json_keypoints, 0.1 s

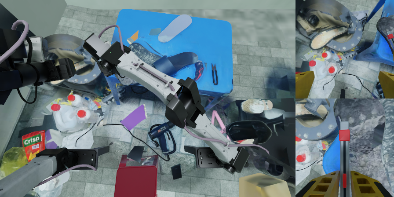R 401 158 42, 39 25 -89, 46 -89 -4, 14. L 322 324 174, 56 10 -83, 16 -99 -1, 93. Camera 85 -1 609, 28 -1 -96, -1 -100 1
{"right": {"points": [354.0, 128.6, 148.4, 393.4, 173.2, 42.9, 408.9, 143.2, 41.4]}, "left": {"points": [255.6, 312.0, 273.5, 331.5, 267.9, 174.1, 313.1, 379.3, 174.8]}}

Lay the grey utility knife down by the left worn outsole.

{"right": {"points": [354.3, 118.1, 215.4, 407.0, 167.8, 119.2, 416.1, 150.2, 117.1]}, "left": {"points": [255.6, 312.0, 273.5, 331.5, 267.6, 174.1, 313.0, 379.6, 174.7]}}
